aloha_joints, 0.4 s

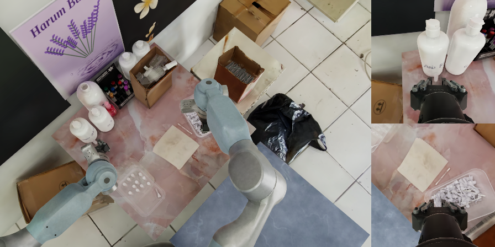R joints -133 -37 65 61 41 -14 -63, 479 -515 33, -10 4 -99, 91 -39 -11, 21. L joints -8 -90 61 -68 -115 4 -72, 629 -102 14, 64 5 -77, 8 -100 0, 25. Camera 213 -298 1233, 26 -13 -96, -44 -90 0
[-0.146, -1.565, 1.067, -1.180, -2.005, 0.076, -1.259, 0.25, -2.313, -0.639, 1.132, 1.058, 0.722, -0.240, -1.106, 0.21]

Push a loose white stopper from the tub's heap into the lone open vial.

[-0.146, -1.566, 1.067, -1.176, -2.005, 0.076, -1.257, 0.21, -2.313, -0.636, 1.134, 1.058, 0.724, -0.239, -1.103, 0.17]
